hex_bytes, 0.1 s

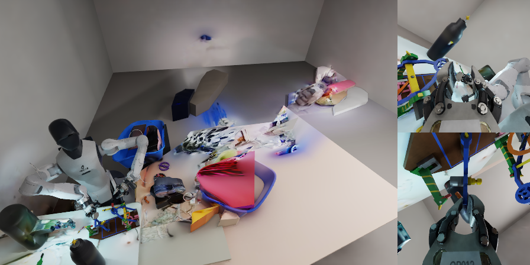R -794 1467 784, 60 55 -59, 79 -52 33, 10. L -633 1327 893, -29 -17 -94, -56 -76 31, 35. Camera 1658, 0 62 78, 100 0 0

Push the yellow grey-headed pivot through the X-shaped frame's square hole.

8027E27FB7D1805837FFF800800800800800800B72
